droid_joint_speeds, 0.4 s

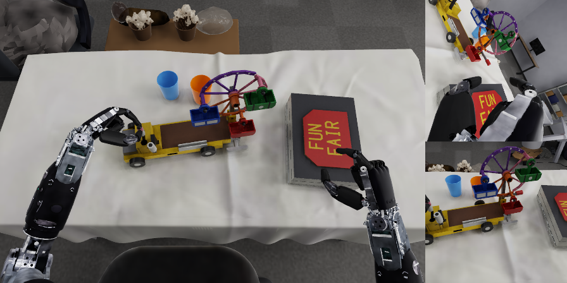R joints 10 -35 -11 -124 14 -5 3, 322 -283 201, 77 60 -22, 51 -38 77, 47, tips 28 6 146, 17 74 142, 2 26 75, -14 30 76, -32 34 79. L joints -35 38 -12 -91 -4 36 -36, 441 154 135, 14 -86 -49, 98 18 -3, 12, tips -16 31 138, -5 67 135, 6 33 70, 22 35 69, 39 39 69. Camera 112 -23 772, 42 0 -91, -1 -100 0

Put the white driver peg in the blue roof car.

[0.00, 0.00, 0.00, 0.00, 0.00, 0.00, 0.00, 0.49, 0.000, 0.000, 0.000, 0.000, 0.000, 0.000, 0.000, 0.000, 0.000, 0.000, 0.000, 0.000, 0.000, 0.000, 0.000, -0.17, 0.04, -0.14, -0.01, 0.14, 0.14, 0.10, 1.00, 0.000, 0.000, 0.000, 0.000, 0.000, 0.000, 0.000, 0.000, 0.000, 0.000, 0.000, 0.000, 0.000, 0.000, 0.000]
